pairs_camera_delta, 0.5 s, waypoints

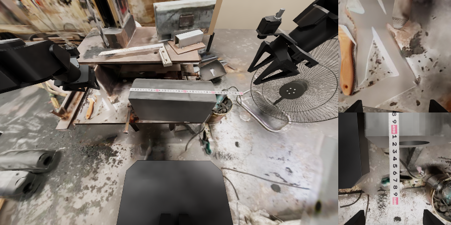R 248 -109 306, -34 46 82, 6 -86 50, 49. L -316 -98 429, -4 26 97, 98 -16 8, 55. Base. Camera 466, -1 -50 -86

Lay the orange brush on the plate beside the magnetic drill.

R: position x=+0 y=+0 z=+0 grip=+1 | L: position x=-105 y=+34 z=+87 rotation rx=-1.7 ry=-3.6 rz=-5.6 grip=+1 | base forward=+0 left=+0 turn_left=+0.0
